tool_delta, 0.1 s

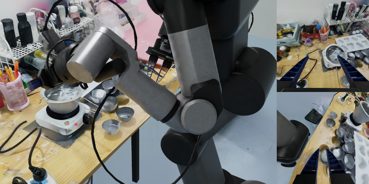R 54 681 1047, -36 72 -59, -93 -30 20, 23. L -256 518 796, -58 60 55, 69 1 73, 102. Camera 746, 0 58 82, 100 0 0

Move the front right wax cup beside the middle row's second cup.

R492498494500500500501
